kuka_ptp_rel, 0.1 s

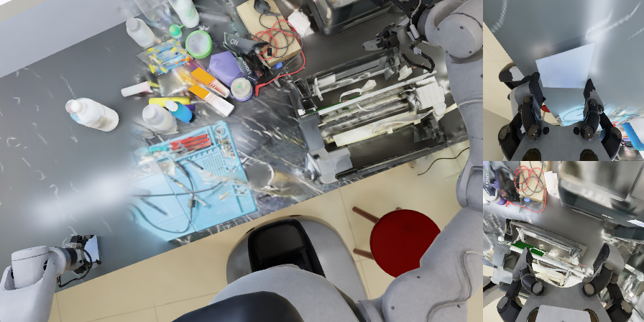R joints -21 -30 55 -72 -18 -19 79, 557 -454 245, 50 20 -84, 37 -93 0, 121. L joints 65 1 -43 -91 -77 57 -14, 281 549 35, 0 -1 -100, 99 -12 0, 76. Camera 276 -103 1005, 12 10 -99, -31 -94 -13

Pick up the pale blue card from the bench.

L: PTP_REL {A1 1.80, A2 -0.08, A3 -1.76, A4 0.02, A5 -0.15, A6 0.00, A7 0.12}
L: GRIP(69.5)
